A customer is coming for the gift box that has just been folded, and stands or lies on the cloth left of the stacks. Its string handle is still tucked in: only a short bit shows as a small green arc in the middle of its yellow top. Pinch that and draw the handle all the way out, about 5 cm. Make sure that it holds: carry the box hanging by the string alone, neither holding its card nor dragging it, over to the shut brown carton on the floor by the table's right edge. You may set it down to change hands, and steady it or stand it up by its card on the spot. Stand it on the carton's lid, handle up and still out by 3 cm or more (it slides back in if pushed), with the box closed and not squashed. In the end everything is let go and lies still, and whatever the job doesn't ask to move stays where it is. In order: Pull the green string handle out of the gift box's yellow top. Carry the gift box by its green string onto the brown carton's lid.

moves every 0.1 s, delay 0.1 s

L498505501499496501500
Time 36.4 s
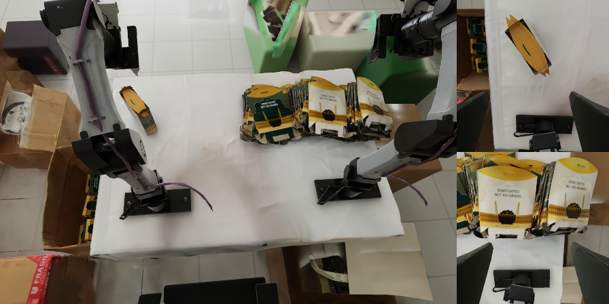C566 R610641384496585552600500507087 L431645371495588546599500510087

L496510502499493501500
L493517504499486502489
L492520505499481503489
L490524504498476504483
L488526504498471505489
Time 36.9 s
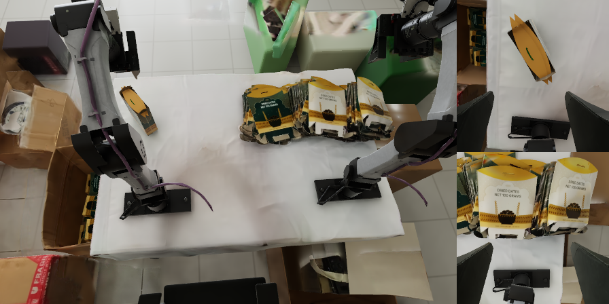C566 R610641384496585552600500507087 L429653373489590542598502521075

L487529504499469505485
L487531505499469505490
L490533504499472505489
L493534505499476504494
L496529504499481503495
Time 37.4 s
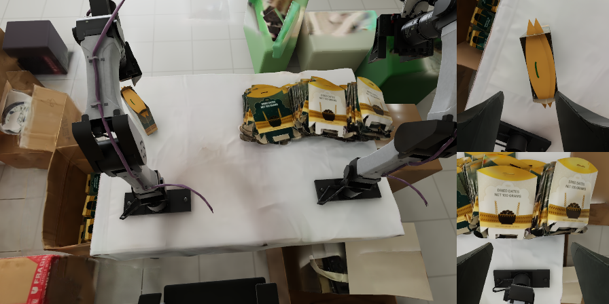C566 R610641384496585552600500507087 L426667375472591532586509550054

L497522503500485503500
L497511503501490503500
L497504502501494502500
L497500502501496502500
L498500502501497502500
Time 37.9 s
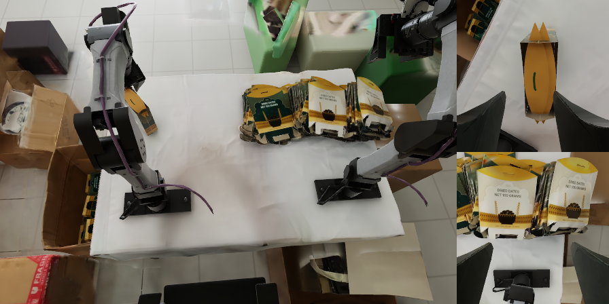C566 R610641384496585552600500507087 L426674376467591526579511560051

L498500502501497501500
L498500502
L498500502
hold
hold
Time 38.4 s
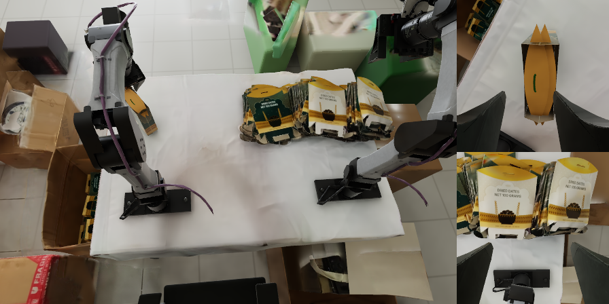C566 R610641384496585552600500507087 L426674376466590526577511562051

hold
hold
L500502501500500500487
L501505501500500500487
L501510500500500500481
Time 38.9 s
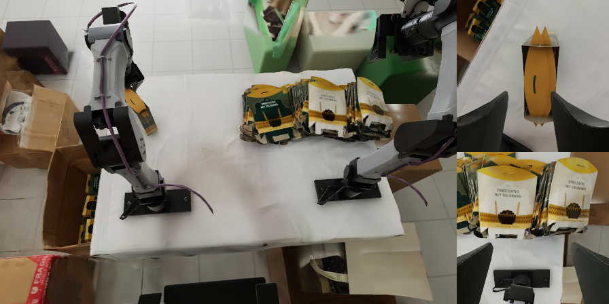C566 R610641384496585552600500507087 L426674377465590527577511563042

L502514498499501500488
L502514497499501500491
L502511497
L501507497
L501504497
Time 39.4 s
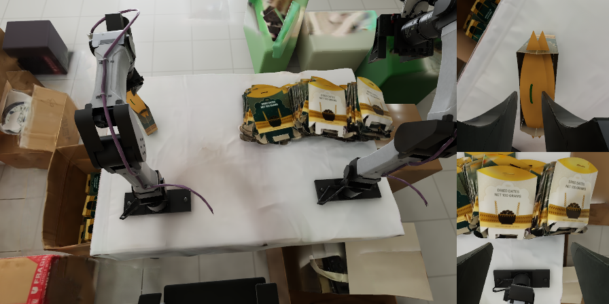C566 R610641384496585552600500507087 L426679377465590526577511563026

L501501497
L501500497
L501499497
L501499497
L501499497
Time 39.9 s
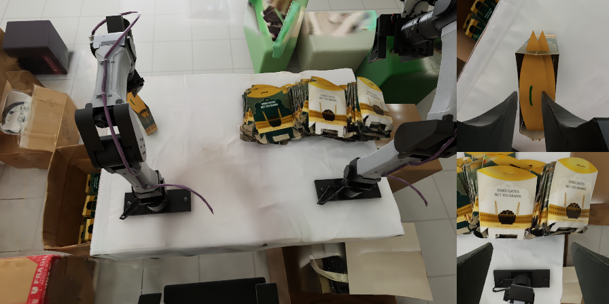C566 R610641384496585552600500507087 L426681377465590526577512563026

L501498498
L501496499
L501496499
L501497499
hold
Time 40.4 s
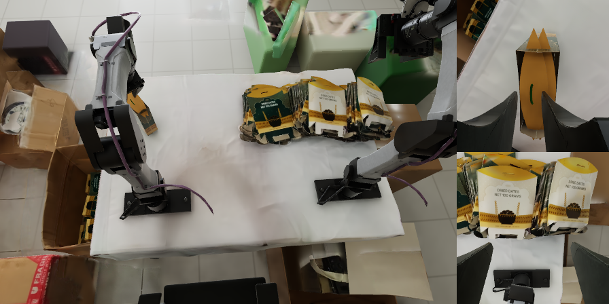C566 R610641384496585552600500507087 L426680376465590526577511563026

hold
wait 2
L500502500499500500491
L499504500499500501491
L499506500499500501494
L499508500
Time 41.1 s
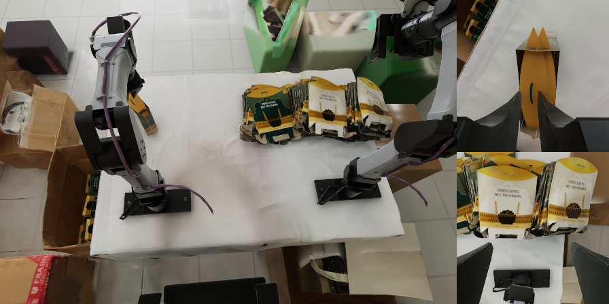C566 R610641384496585552600500507087 L426681376465590527577512563017

L499508500
L499509500
L500506500
L500504499
L500503499
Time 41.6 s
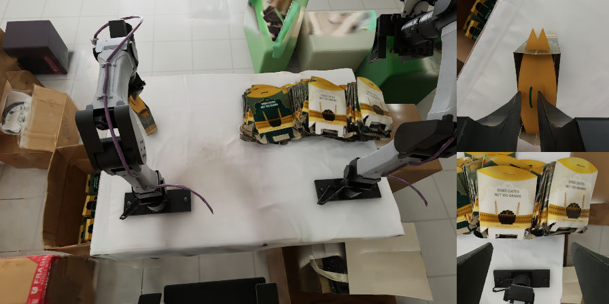C566 R610641384496585552600500507087 L426683376464589527577512563017

L500503499
L500503499
L500503499
L500503499
L500503499
L500503499
L500503499
L500503499
L500503500
L500502499
L500502500499500499484
L500502500499500499484
L500502500499500499495
L501502500499500499495
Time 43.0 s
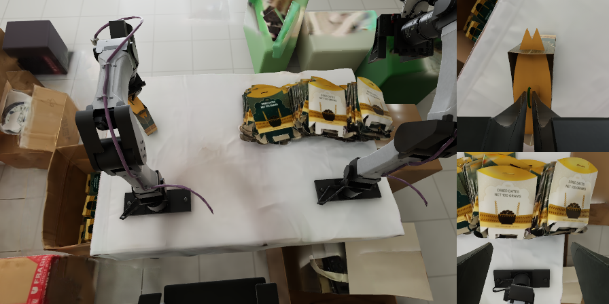C566 R610641384496585552600500507087 L426683376464589527577512563006

L501502500499500499495
L501497500
L501492500
L501482501
L501473502
L500463507504500500495
L499454513508500501495
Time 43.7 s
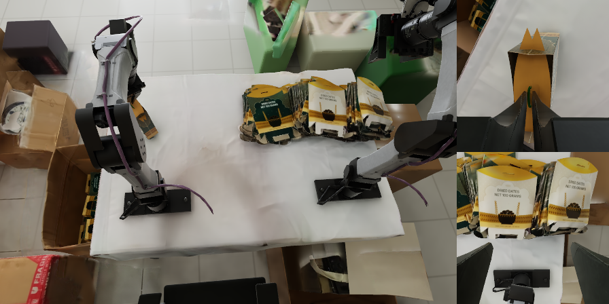C566 R610641384496585552600500507087 L426681373465592520577516561006

L498454514509500501495
L498458513508500501495
L499465511507500501495
L499470510507500501495
L499476509507500501495
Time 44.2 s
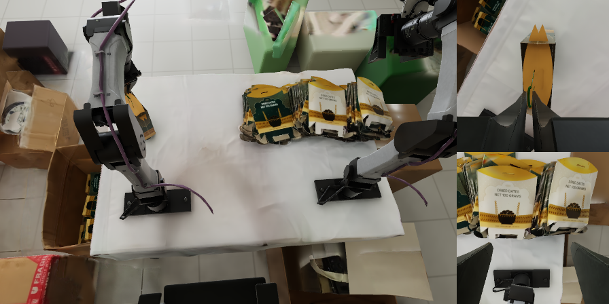C566 R610641384496585552600500507087 L426670374465591521577515562006

L499481509507500501495
L499483508506500500495
L499484507506500500495
L499484508506500500495
L500484508506500501495
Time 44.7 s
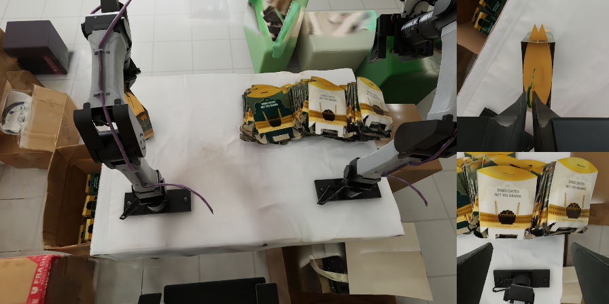C566 R610641384496585552600500507087 L426668375465591522577515562006

L500487506505500501495
L500492503503500500495
L499495501
L500497500
hold
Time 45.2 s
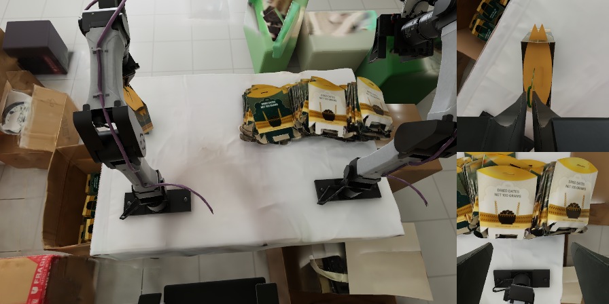C566 R610641384496585552600500507087 L426665377465590526577512562006

hold
hold
hold
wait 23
L507500499500501500495
L513500498500502500495
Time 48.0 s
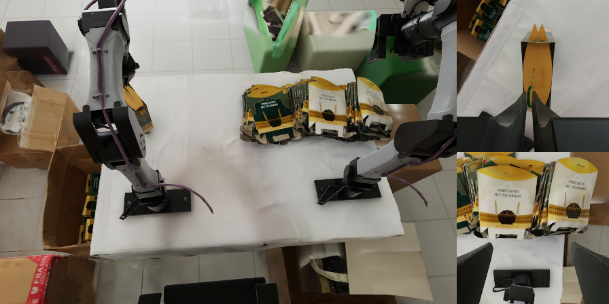C566 R610641384496585552600500507087 L426665377465590527577512562006

L522501496500503500495
L529502495500504500495
L535504493499504500495
L537505492498503501495
L542505491498503501495
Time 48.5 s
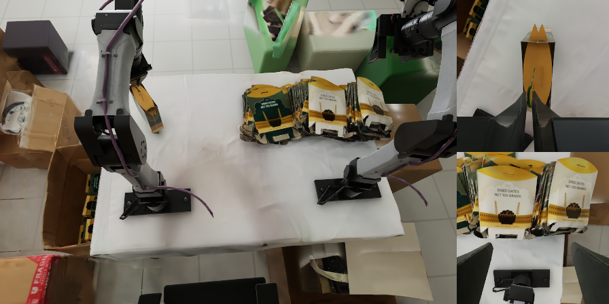C566 R610641384496585552600500507087 L437664376468590531583510555006

L546505491499503502495
L549505491500504502495
L550504491500504502495
L550504491500503502495
L550504493501502502495
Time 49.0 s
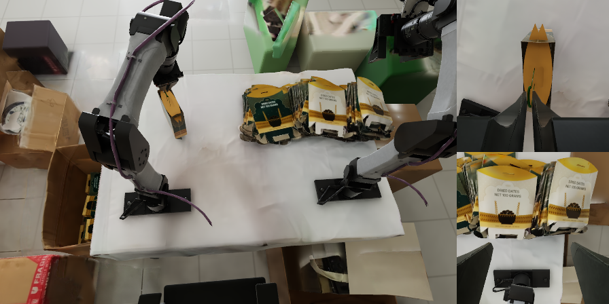C566 R610641384496585552600500507087 L459664371473591533589511543006

L547503498502502502495
L545503501502501502495
L539503502502500502495
L535504503502500502495
R489501498501499500500 L525510504
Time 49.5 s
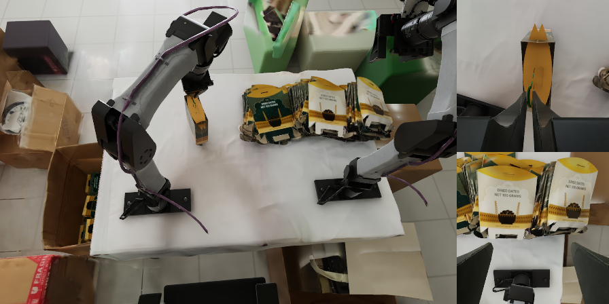C566 R610641384496585552600500507087 L479665367476591535593511535006

R479502497 L518515504501499502495
R462503494503498501500 L510517505501498502495
R452501491505498501500 L504520504500498503495
R441501487506499502493 L500519502499498505495
R436502486506500502493 L499514501499499505495
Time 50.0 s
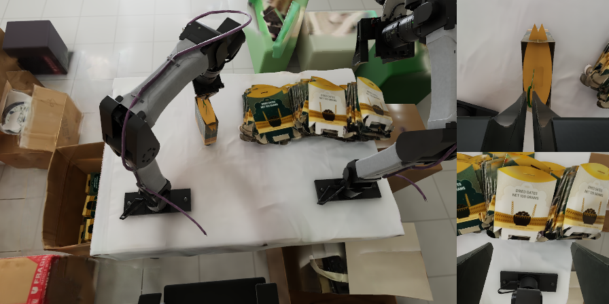C566 R596643383492584554599500515086 L485667368478590537593509534006

R433505487506502502492 L499510502499499504523
R433505488506504502500 L499510502499499504523
R434505489507505502494 L499505502499499504518
R435506492507505502500 L499502502499499504500
R434509494506505501494 L490493504499495503500
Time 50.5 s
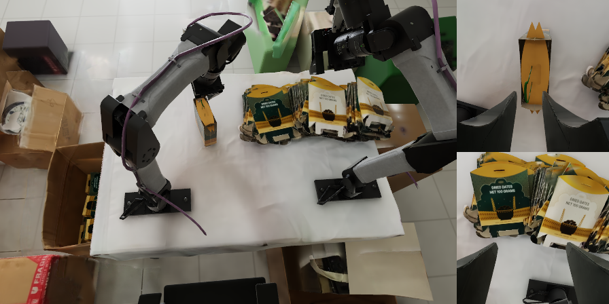C566 R565644376483579559597501526075 L485668368477590537593510535027

R433509495506505501500 L481484507500491502500
R431504495508504502494 L465479513502485501500
R429498496510503504500 L452481516502479501500
R429497496510502505494 L441493516502475501500
R429499497510501505500 L436503517503473501500
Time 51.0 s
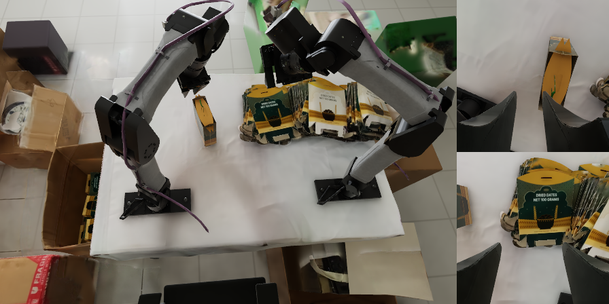C566 R534650372482576562595499530067 L472663369470590530586513549028

R429504497509501504494 L435509514502474501500
R429508497509500504500 L436512509500475502500
R431512498509500504495 L446511506500479501500
R435514498508500503500 L454510505500483501500
R445513499507500503500 L466509503499488502500
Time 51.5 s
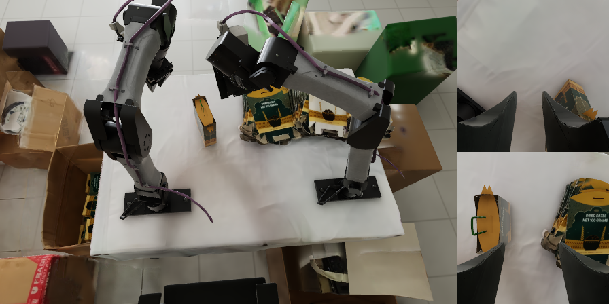C566 R503657369476571567594499535059 L447666375461590520563510577028

R453511499507500503500 L475509502498491502500
R465506500506500503500 L485508502497495502500
R473501500505501503500 L491508501497497501500
R484497501504501503500 L495508501497499501500
R492496500503501502500 L496508501497499501500
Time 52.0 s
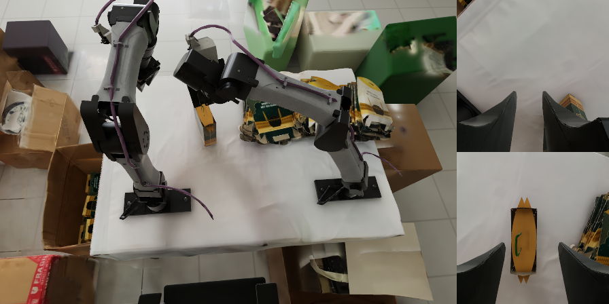C566 R487663369474567569593498537059 L440666376459590517556510583028

R496495499503501502500 L496508501497499501500
R496495499503501502500 L496507501497499501500
R496495499503501502500 L497507501
R497495499 L497505500
R498496499 L498502500
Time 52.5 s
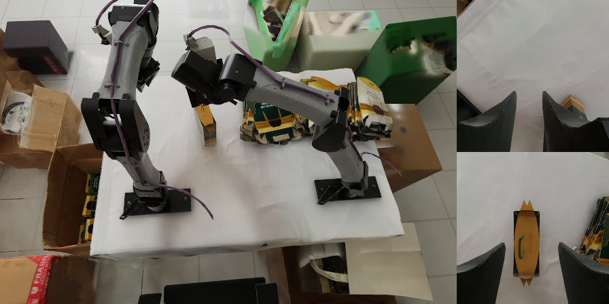C566 R486663369474566570593498536059 L439668376459590515555511583028

R498497500
R499498500
hold
hold
hold
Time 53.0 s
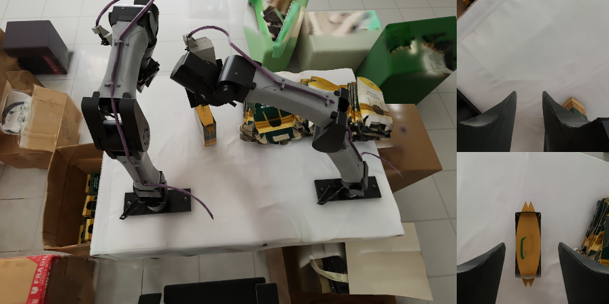C566 R486662369474565572593498535059 L439668376458590514555512583028

hold
R499502499500500500492
R498505499500500500492
R497509498499500500487
R497515497499500499491
R498522496499500497484
R499525494499500496488
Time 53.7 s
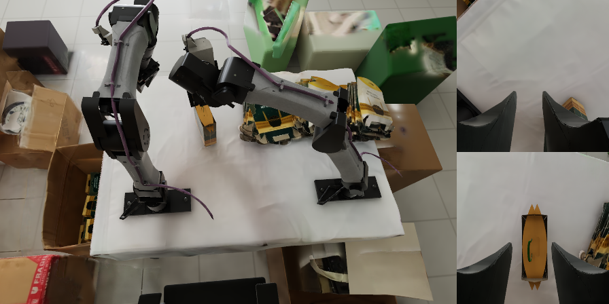C566 R483663369472563572594501535041 L439668376458590514555512583028

R500523495499500497488
R501522496499500497494
R503518497
R504514498
R505511499
